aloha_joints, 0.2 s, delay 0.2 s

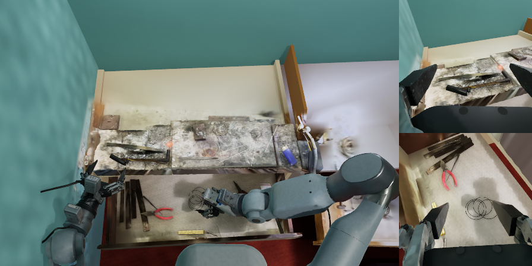R joints -139 -59 67 121 87 -3 16, 354 42 -53, 24 61 -76, 95 -32 4, 68. L joints 99 -63 -74 -134 -39 35 25, 423 339 164, 94 -24 -26, -25 -97 -1, 101. Camera 29 27 1190, 45 2 -89, 1 -100 -1
[1.726, -1.099, -1.291, -2.345, -0.685, 0.609, 0.442, 1.00, -2.419, -1.026, 1.167, 2.116, 1.510, -0.048, 0.272, 0.67]

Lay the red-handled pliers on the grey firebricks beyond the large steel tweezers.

[1.726, -1.099, -1.291, -2.345, -0.685, 0.609, 0.442, 1.00, -2.524, -1.162, 1.213, 2.016, 1.464, -0.044, 0.278, 0.68]
